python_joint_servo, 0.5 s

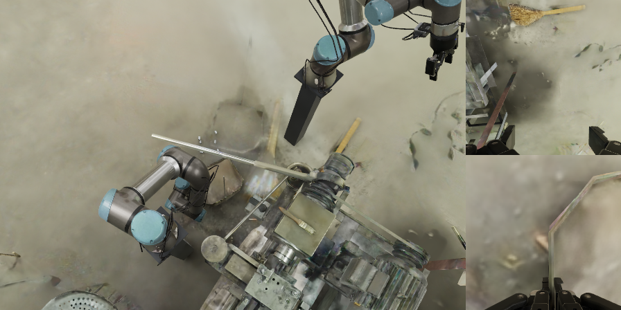R joints -166 42 67 -199 -103 105, -144 -227 63, 22 7 -97, 1 100 7, 8. L joints 73 -126 112 -104 -83 -16, 376 553 1223, 47 -1 -88, -1 100 -1, 87. Camera 335 -424 2389, -21 22 -95, 72 69 0
right.servo_j([-2.895, 0.731, 1.161, -3.474, -1.799, 1.837])
right.gripper.move(0.008)
left.servo_j([1.274, -2.193, 1.961, -1.809, -1.442, -0.282])
left.gripper.move(0.087)

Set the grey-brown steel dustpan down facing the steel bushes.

right.servo_j([-2.896, 0.744, 1.138, -3.464, -1.799, 1.835])
right.gripper.move(0.000)
